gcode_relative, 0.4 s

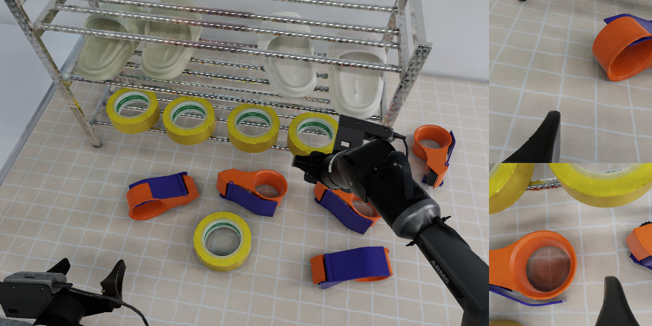R 404 -77 167, 47 13 -87, -2 -99 -16, 40. L 169 304 113, 91 3 -42, 10 -98 15, 100. Camera 13 2 768, 54 10 -84, 18 -98 0

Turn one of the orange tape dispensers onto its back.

T1 G91 G1 X11.4 Y39.4 Z-37.7 A-1.4 B2.9 C-1.1 S39.3
